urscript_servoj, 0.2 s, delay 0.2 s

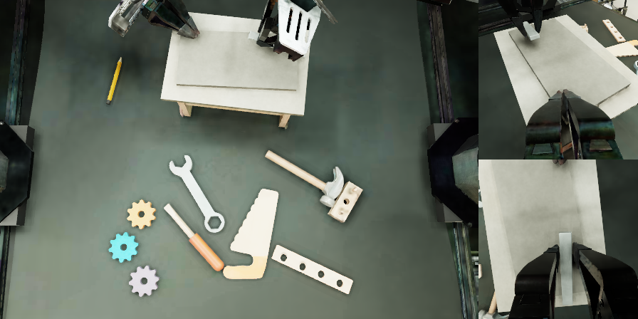R joints -31 4 14 17 47 -28, 196 -52 177, 4 49 -87, 98 -20 -6, 14. L joints 54 22 16 106 -74 -56, 218 62 154, -50 -79 -37, -85 53 1, 0. Camera -113 -10 711, 20 -1 -98, -1 -100 1
servoj([-0.5466, 0.0612, 0.2391, 0.3036, 0.8154, -0.4801]) # right
rq_move(196) # right
servoj([0.9441, 0.3902, 0.2720, 1.8448, -1.3002, -0.9703]) # left
rq_move(255) # left

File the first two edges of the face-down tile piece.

servoj([-0.4042, -0.0341, 0.3554, 0.2401, 0.7186, -0.3325]) # right
rq_move(255) # right
servoj([0.9432, 0.3905, 0.2762, 1.8537, -1.2897, -0.9774]) # left
